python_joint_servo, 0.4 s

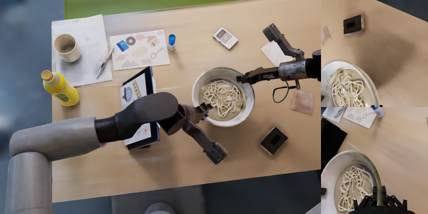R joints 90 65 -119 -65 84 29 56, 471 -335 112, 23 68 -70, 52 -69 -50, 9. L joints -71 9 88 -91 8 24 -54, 356 -187 113, 13 -50 -85, -52 70 -49, 8. Camera 163 -24 965, 27 -3 -96, -12 -99 0
right.servo_j([1.568, 1.129, -2.082, -1.135, 1.472, 0.511, 0.975])
right.gripper.move(0.009)
left.servo_j([-1.231, 0.153, 1.541, -1.594, 0.133, 0.420, -0.949])
left.gripper.move(0.008)

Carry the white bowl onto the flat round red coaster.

right.servo_j([1.572, 1.131, -2.078, -1.132, 1.473, 0.509, 0.980])
right.gripper.move(0.000)
left.servo_j([-1.233, 0.155, 1.536, -1.599, 0.135, 0.420, -0.946])
left.gripper.move(0.000)
